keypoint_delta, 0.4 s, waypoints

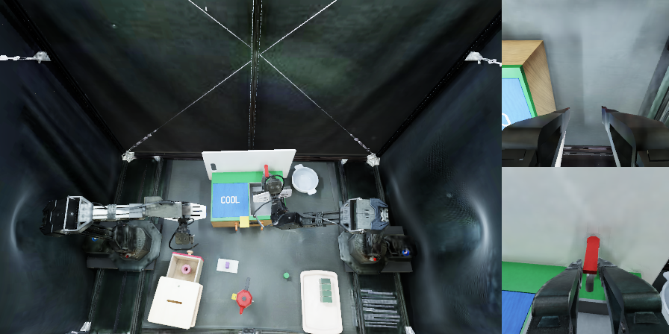R 86 1063 476, -17 21 96, 98 -1 17, 15. L -216 1089 334, -1 97 25, -100 0 -3, 32. Camera 1239, 2 90 44, 100 -2 0

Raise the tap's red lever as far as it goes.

R498455519508568475497570473 L500500500504500500495500500
